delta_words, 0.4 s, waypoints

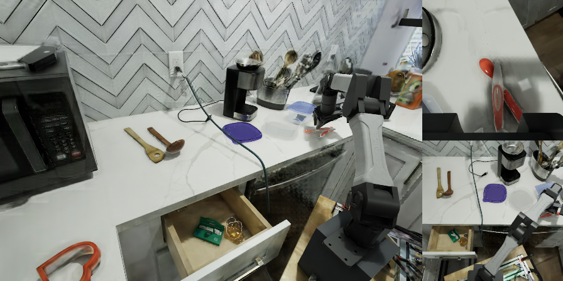R 531 439 871, 38 88 29, 8 28 -96, 23. Camera 474, 3 53 85, 100 -5 0

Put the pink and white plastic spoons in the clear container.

R left 1 down 25 near 4 tipnear 3 open 1
